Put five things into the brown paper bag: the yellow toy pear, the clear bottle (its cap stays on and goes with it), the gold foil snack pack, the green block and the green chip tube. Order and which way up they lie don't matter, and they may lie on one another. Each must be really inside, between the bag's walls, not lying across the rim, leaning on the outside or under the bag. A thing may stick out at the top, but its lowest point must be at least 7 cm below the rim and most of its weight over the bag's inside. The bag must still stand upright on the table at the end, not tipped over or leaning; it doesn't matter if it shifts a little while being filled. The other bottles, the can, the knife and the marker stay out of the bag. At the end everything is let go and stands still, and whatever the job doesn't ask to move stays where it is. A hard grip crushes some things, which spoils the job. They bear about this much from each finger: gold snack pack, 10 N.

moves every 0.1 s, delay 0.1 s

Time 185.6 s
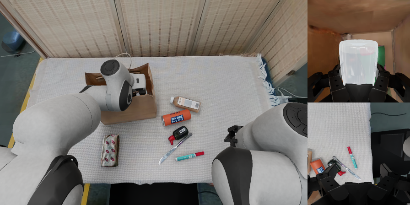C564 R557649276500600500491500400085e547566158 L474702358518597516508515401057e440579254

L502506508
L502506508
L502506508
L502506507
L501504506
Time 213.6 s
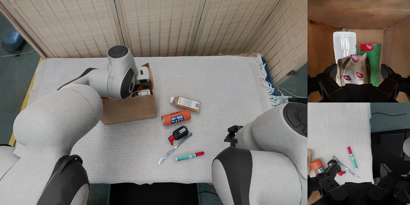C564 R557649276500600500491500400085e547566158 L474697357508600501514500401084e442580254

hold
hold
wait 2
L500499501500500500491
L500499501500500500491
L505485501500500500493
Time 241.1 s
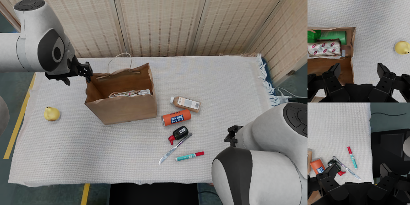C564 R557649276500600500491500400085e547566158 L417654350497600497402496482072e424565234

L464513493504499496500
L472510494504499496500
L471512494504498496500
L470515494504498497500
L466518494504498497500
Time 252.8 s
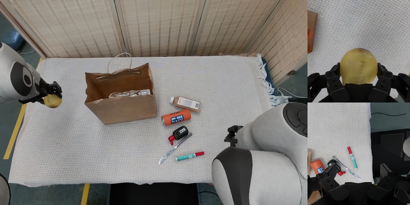C564 R557649276500600500491500400085e547566158 L382677345502600500408502461064e416569240

L548440502
L549440505
L549441507501500503490
L553446510501502503490
L557452511500504503490
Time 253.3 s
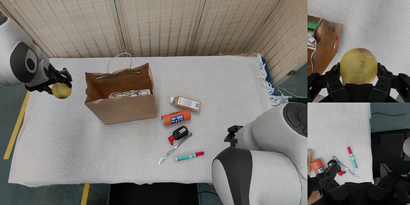C564 R557649276500600500491500400085e547566158 L403656346503600500408502462064e421564232

L554464511500505503490
L549475511500506503490
L543483512500506503490
L529490510500505503490
L528494511500505503490
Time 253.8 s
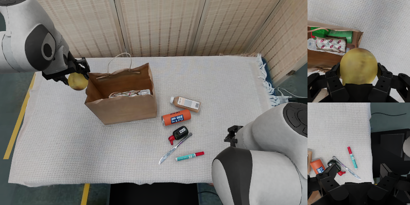C564 R557649276500600500491500400085e547566158 L424645348503600500405503470064e424563229

L531498512500506503490
L534500513500507503490
L532501514500506503490
L527503515500506503490
L521504514500505503490
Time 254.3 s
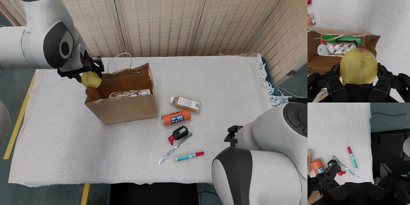C564 R557649276500600500491500400085e547566158 L437645349503600500403503478064e427564230

L516504514501504503490
L512504513501503503490
L510503513501503503490
L508502513501503503490
L508502513501503503490
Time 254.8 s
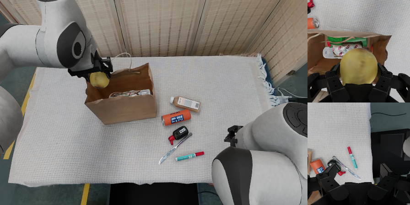C564 R557649276500600500491500400085e547566158 L443646350502600499402502482064e428564232

L508502513501503503490
L508502513501503503490
L506502512501502503490
L503502512501501503490
L500501511
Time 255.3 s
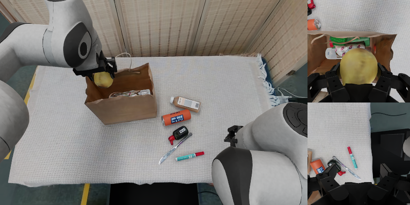C564 R557649276500600500491500400085e547566158 L447646350502600499401502485064e429565233

L498501511
L498501511
L498501511
L499501509
L500501507
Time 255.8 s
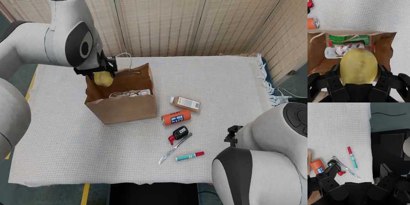C564 R557649276500600500491500400085e547566158 L446647352500600500401500485064e429565234

L500500504
hold
hold
L499499498
L499499498
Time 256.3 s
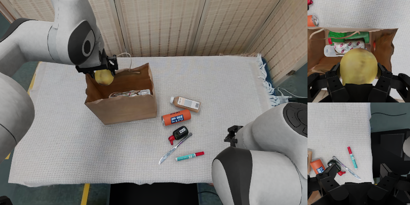C564 R557649276500600500491500400085e547566158 L446647354499600500401499485064e429566236

L499500497
L499500498
L499500498
L499499498
L500499498
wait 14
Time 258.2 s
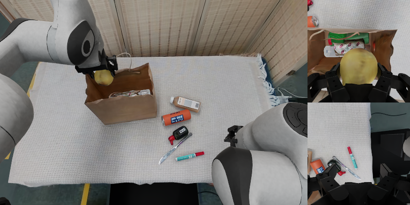C564 R557649276500600500491500400085e547566158 L446647353499600500401499485064e429566236

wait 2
L502512501
L505523502
L505537503
L505547506
L504550509
L504553510
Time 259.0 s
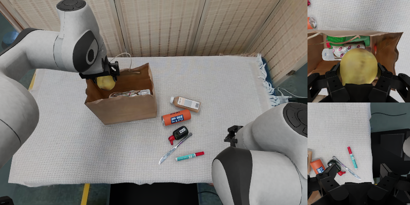C564 R557649276500600500491500400085e547566158 L447657351499600499401499485064e429566237

L504553511
L504550511
L503550510
L502547509
L501543508
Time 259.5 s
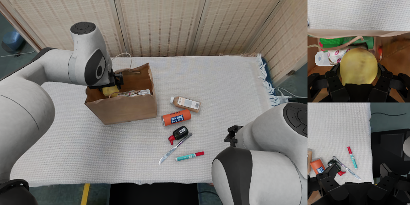C564 R557649276500600500491500400085e547566158 L448674352500600498401500485064e430569242

L501536508
L501530508
L501525509
L500521509
L500519509
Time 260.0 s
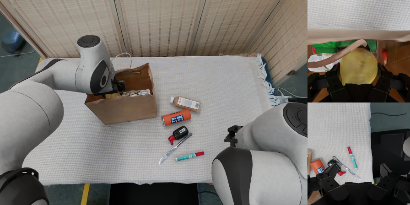C564 R557649276500600500491500400085e547566158 L448684351500600498401500485064e430571245

L500517509
L500517509
L500517509
L500517508
L500515508
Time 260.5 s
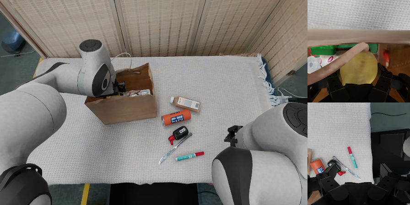C564 R557649276500600500491500400085e547566158 L448688351500600498401500485064e430572247

L500512509
L500509509
L500507509
L500506509
L500506509
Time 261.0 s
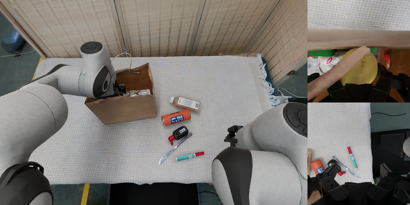C564 R557649276500600500491500400085e547566158 L448689351500600499401500485064e430573248

L500506508
L501505506
L501503505
L501500504
L501498503
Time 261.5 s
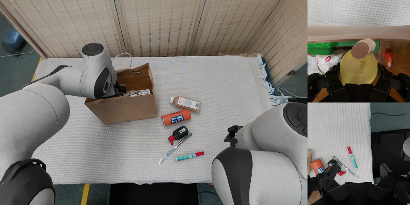C564 R557649276500600500491500400085e547566158 L448692353500600500401500485064e430574249

L501498502
hold
hold
hold
hold
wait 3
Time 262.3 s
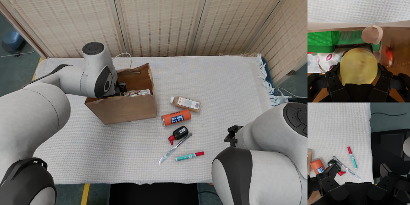C564 R557649276500600500491500400085e547566158 L448691354500600500401500485064e431574249

L499499499
L499499499
L499499499
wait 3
L500499499500501500521
L500499499500501500521
L500499499500501500521
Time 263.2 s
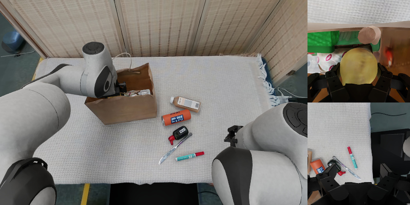C564 R557649276500600500491500400085e547566158 L448691353500600500401499485071e431574249

L499499499500501500513
L499487499
L499475499
L499455498
L499438497
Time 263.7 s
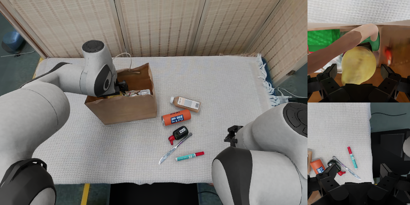C564 R557649276500600500491500400085e547566158 L448687354499600499401499485084e430573247

L499427496
L500422495
L502423495
L504426496
L513431499
